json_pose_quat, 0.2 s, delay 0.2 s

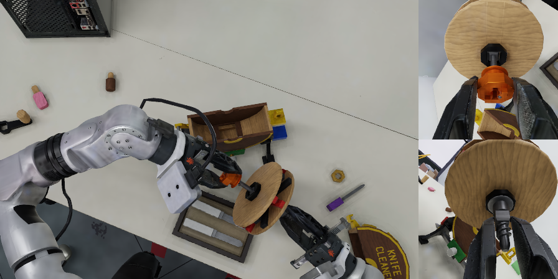R 257 -110 195, 32 92 24, 59 -39 71, 12. L 268 -3 246, 8 -84 -54, -59 39 -71, 30. Camera 105 -38 942, 28 11 -95, 37 -93 0
{"right": {"position": [0.257, -0.110, 0.195], "rotation": [0.164, -0.320, -0.526, -0.771], "gripper": 0.012}, "left": {"position": [0.268, -0.003, 0.246], "rotation": [0.115, 0.291, -0.827, 0.468], "gripper": 0.030}}

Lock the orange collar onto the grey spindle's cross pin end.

{"right": {"gripper": 0.000}, "left": {"position": [0.266, -0.014, 0.240], "rotation": [0.116, 0.290, -0.827, 0.468], "gripper": 0.000}}
